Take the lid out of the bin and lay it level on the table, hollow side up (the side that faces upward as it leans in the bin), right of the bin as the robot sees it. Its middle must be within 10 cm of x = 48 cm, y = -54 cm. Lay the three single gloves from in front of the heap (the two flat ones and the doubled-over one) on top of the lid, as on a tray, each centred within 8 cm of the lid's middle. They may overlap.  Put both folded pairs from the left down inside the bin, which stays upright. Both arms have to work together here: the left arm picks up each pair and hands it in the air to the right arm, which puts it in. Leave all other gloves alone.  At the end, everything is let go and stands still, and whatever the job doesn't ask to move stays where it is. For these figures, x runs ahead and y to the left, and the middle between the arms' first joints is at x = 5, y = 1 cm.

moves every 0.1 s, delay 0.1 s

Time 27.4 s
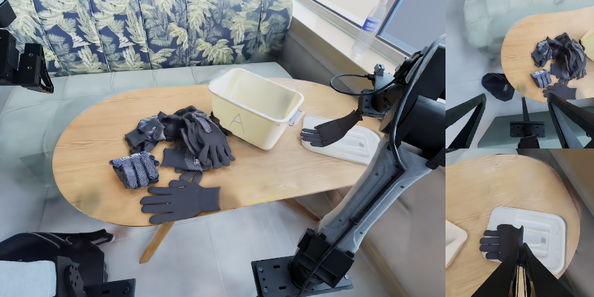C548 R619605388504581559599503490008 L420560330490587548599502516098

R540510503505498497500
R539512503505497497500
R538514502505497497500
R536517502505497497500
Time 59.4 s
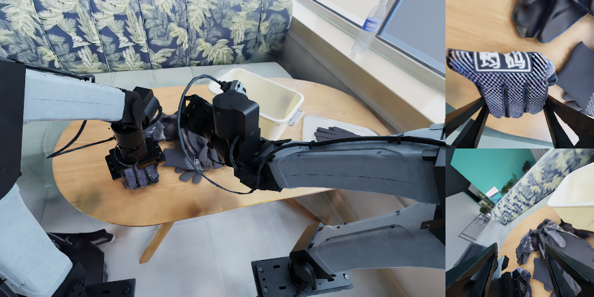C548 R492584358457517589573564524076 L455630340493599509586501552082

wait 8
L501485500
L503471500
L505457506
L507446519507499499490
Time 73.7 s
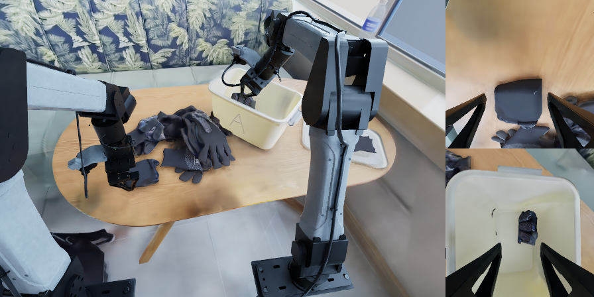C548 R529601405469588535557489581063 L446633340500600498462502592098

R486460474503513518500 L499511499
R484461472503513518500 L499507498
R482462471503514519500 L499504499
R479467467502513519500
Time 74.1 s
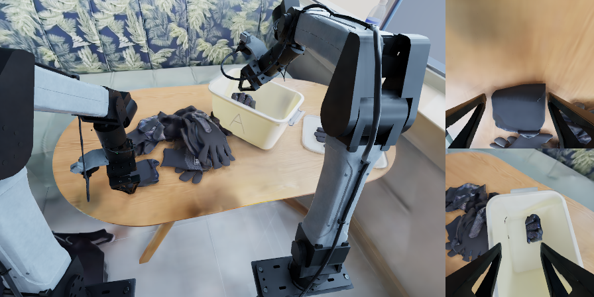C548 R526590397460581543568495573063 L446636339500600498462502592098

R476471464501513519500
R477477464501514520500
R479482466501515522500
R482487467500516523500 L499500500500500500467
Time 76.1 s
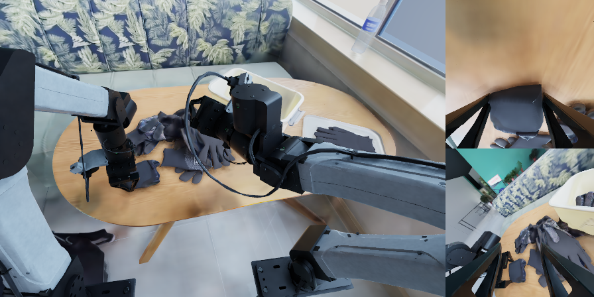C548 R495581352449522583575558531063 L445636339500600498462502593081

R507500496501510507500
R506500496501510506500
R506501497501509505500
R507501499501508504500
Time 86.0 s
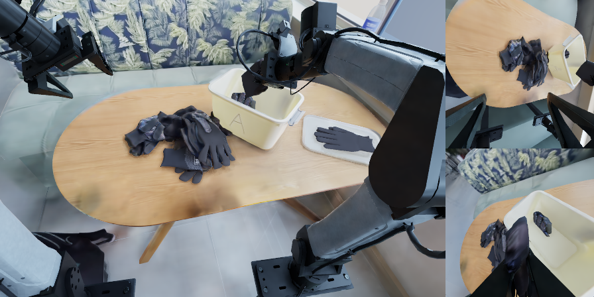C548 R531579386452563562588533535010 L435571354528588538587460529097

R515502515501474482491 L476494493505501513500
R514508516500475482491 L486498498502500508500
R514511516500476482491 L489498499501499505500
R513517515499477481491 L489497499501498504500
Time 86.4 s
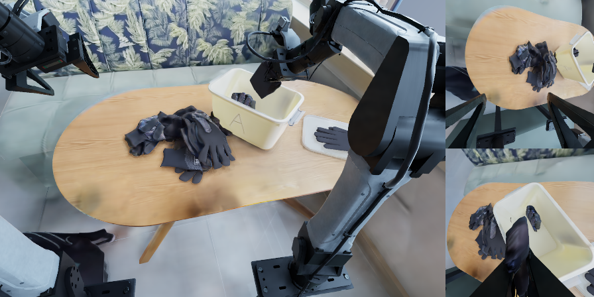C548 R538581389454576546584520551010 L430570352520589541592468524097

R514520514498478480491 L490497499501498504500
R513527513498480481491 L492497499501498503500
R512533513498481483491 L495497500501499502500
R509541509497484485491 L497496500
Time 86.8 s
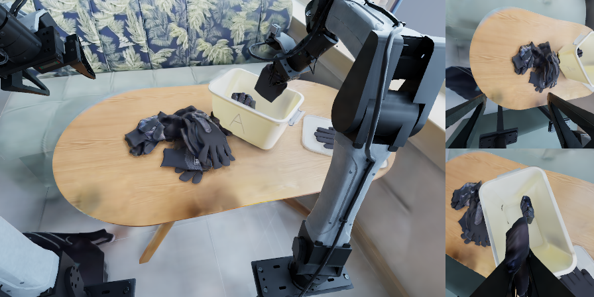C548 R543587393463586534575507566010 L428570352517590541592471525097

R505545507496486487491 L499496500
R500548504496487488491 L500496501
R497552500494488490491 L500496501
R492555496492489491491 L500496501
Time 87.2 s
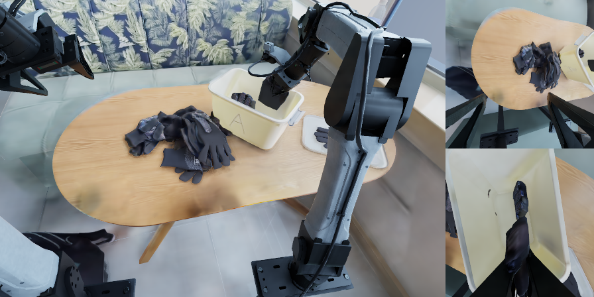C548 R548598396473592529568497574010 L427570352517590541592471525097

R491551495493490492491 L500496501
R492544494493491494491 L500497501
R492531494494493497491 L501498500
R492528495495494498491
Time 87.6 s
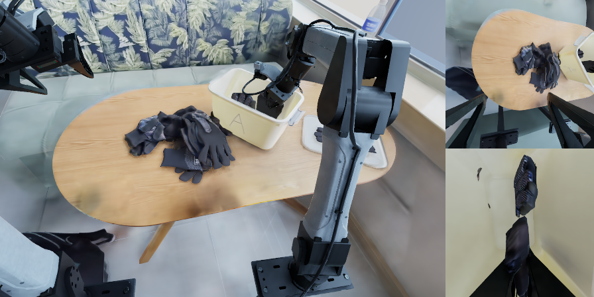C548 R547610397480595523561494579010 L427570352516590541592471525097

R491527495495495498491
R490528493494495498491
R490528493494495499491
R491526494495495499491
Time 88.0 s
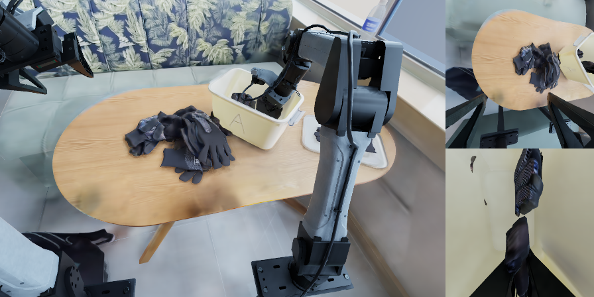C548 R547614397483596522559492580010 L427569352516589542592471525097

R491525494495496499491
R491525493495496499491
R490525493494496500491
R491523492494496501491
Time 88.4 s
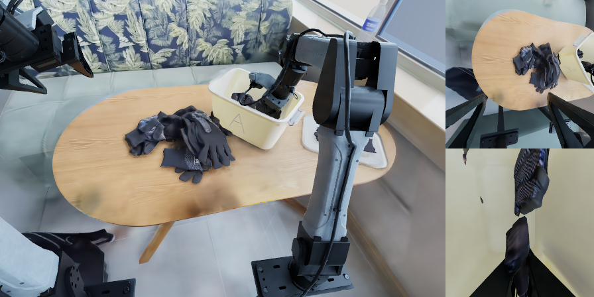C548 R548617397485597521558491581010 L427569352516589542592471525097

R491520493495496501491
R490516493496497501491
R490515493496497502491
R490515493495497502491
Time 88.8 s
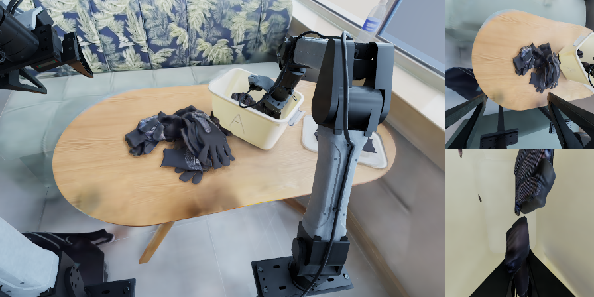C548 R548618397486597520557491582010 L427569352516589542593471525097

R490514493495497502491
R491512494496497502491
R493508495497498502491
R496504497
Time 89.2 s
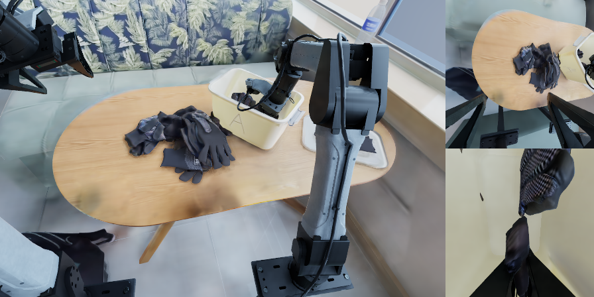C548 R546621396486597517555493583010 L427569352516589542593471525097

R497501498
R498501498
hold
hold
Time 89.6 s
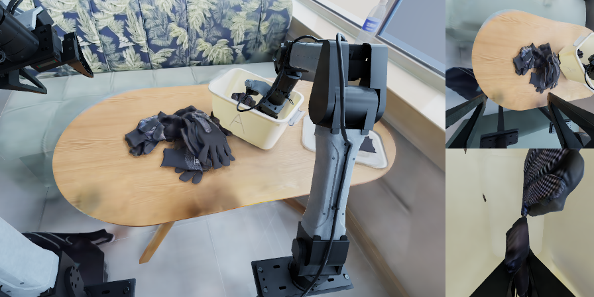C548 R545622395484597516555495584010 L427569352516589542593471525097

hold
hold
R500500500500500500535
R500500500500500500535
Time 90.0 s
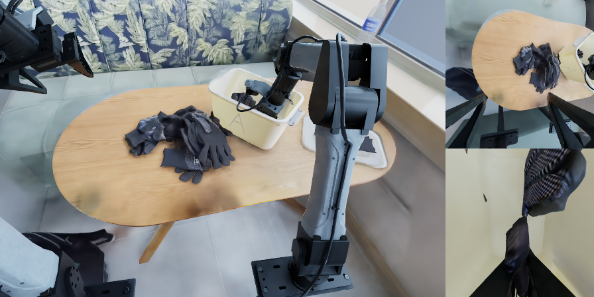C548 R545622395484597516555495584015 L427569352516589542593471525097

R500500500500500500523
hold
hold
hold
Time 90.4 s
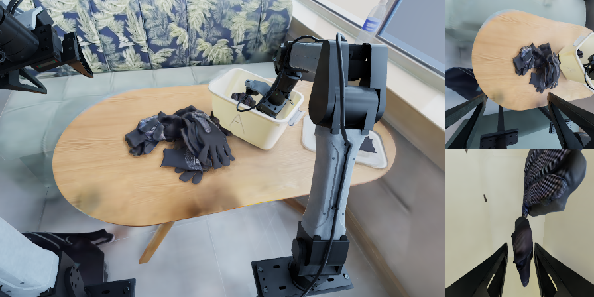C548 R545622395484597516555495584043 L427569352516589542593471525097

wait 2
R503485498
R505471495
R506456498
R506443506508501500500
R503436506510504501505
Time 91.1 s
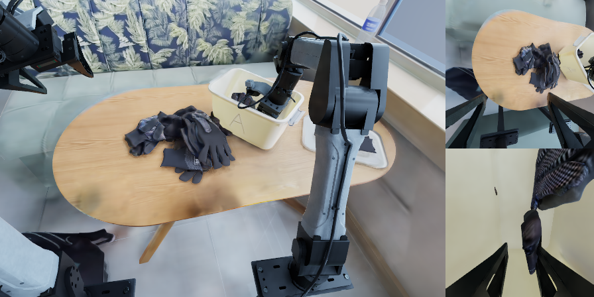C548 R545619390484598508554502584043 L427569352516589542593471525097

R500431505512507501505
R496429505513511502500
R494430503512513502500
R486435499511514503500
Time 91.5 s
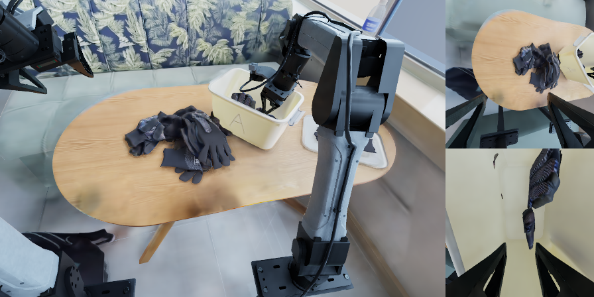C548 R545605389484598512558500582047 L427569352516589542592471525097

R480440495511515503500
R475449490511517503500
R472455486511520503500
R471467481510521502500
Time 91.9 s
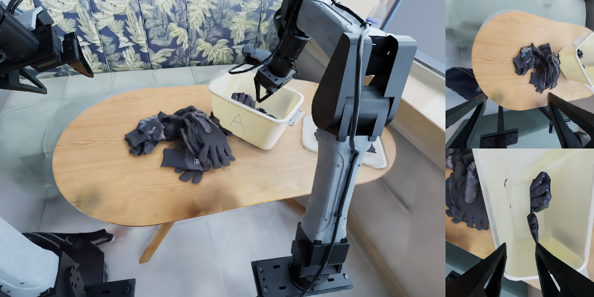C548 R537593386483597518566498575047 L427569352516589542592471525097

R471479479508522502500
R472487478506522502500
R473490479506522502500
R474490480507521502500
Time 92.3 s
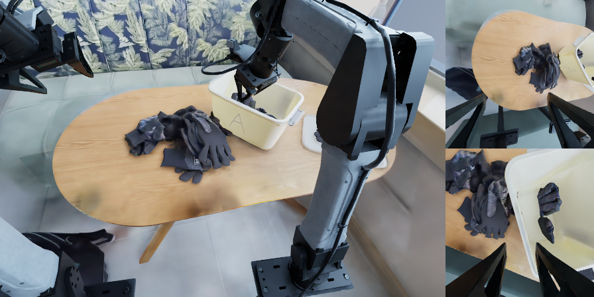C548 R523590379483595525576497565047 L427569352516589542592471525097

R474489480508521502500
R475489481508522502500
R475489482508522502500
R475490483508523503500
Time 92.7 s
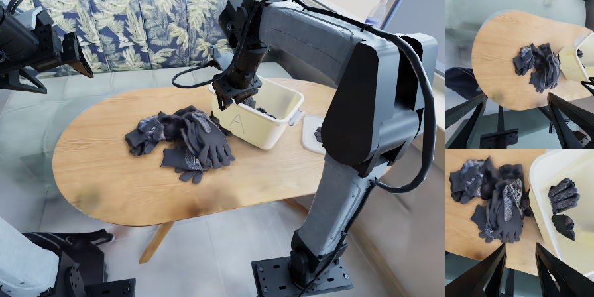C548 R510592370486595529584496554047 L427569352516589542592471525097

R475491484509523503500
R475492486510523504500
R475494487510524504500
R476496489510524504500
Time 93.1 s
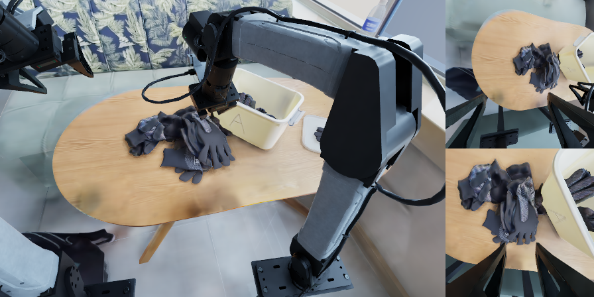C548 R498595362490594533591495542047 L427569352516589542592471525097

R476499490510524504500
R476505493509522504500
R476513495508519503500
R476520498506517502500
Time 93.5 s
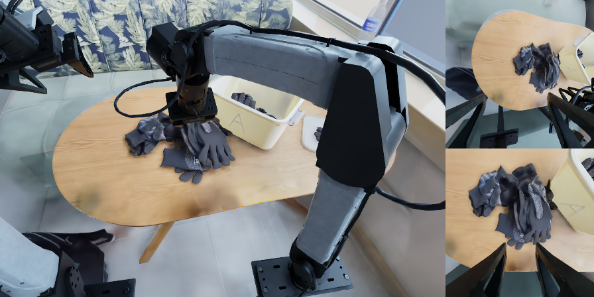C548 R487597356491591540596497528047 L427569352516589542592471525097

R477523499506516501500
R478525501506515501500
R479526503507515502500
R489515506506512501500
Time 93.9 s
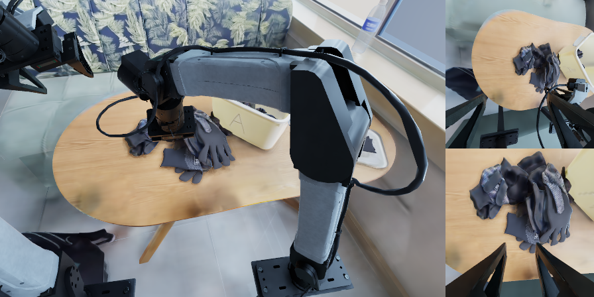C548 R477607353495591542598497519047 L427569352516589542592471525097

R492514506506512501500
R491511507507511501500
R488513506507510501500
R493508506506508501500
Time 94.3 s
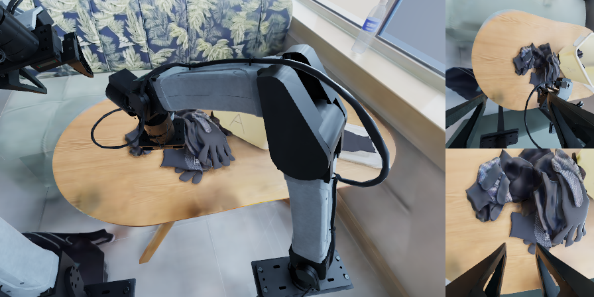C548 R472615352498590543599497511047 L427569352516589542592471525097

R494503509506507502500
R494500510507507502500
R493503508506507501500
R493503507506506501500
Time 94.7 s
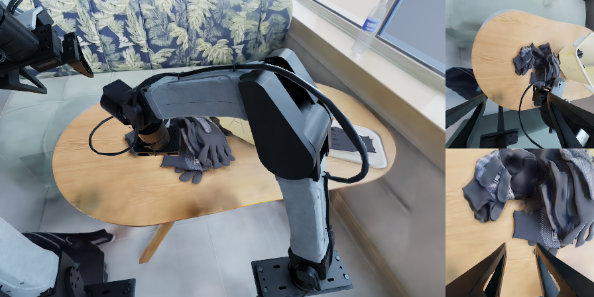C548 R470619351499590543600497508047 L427569352516589542592471525097

R493499509507506502500
R492496510507506502500
R493496510507506502500
R492496510507505502500
